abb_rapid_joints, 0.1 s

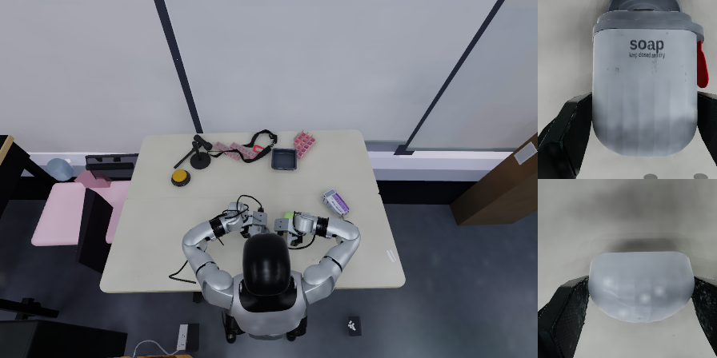R joints -74 -57 69 -26 45 78 35, 236 -112 40, 2 13 -99, 99 -16 -1, 67. L joints -72 44 -63 -10 -3 57 -75, 272 60 55, -4 -22 -98, -99 14 1, 67. Camera -159 8 1133, 52 -3 -85, -6 -100 0
T_ROB_R: MoveAbsJ [-74.4,-56.7,68.5,-25.5,45.0,77.5,34.7], vmax, fine, tool0;
T_ROB_R: g_MoveTo 67.4;
T_ROB_L: MoveAbsJ [-72.3,43.8,-62.9,-10.4,-3.2,56.9,-75.0], vmax, fine, tool0;
T_ROB_L: g_MoveTo 67.4;

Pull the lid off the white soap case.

T_ROB_R: MoveAbsJ [-84.9,-47.2,82.6,-18.4,42.1,90.4,39.2], vmax, fine, tool0;
T_ROB_R: g_MoveTo 27.2;
T_ROB_L: MoveAbsJ [-78.1,41.9,-69.5,-11.7,-4.5,62.1,-74.6], vmax, fine, tool0;
T_ROB_L: g_MoveTo 26.4;
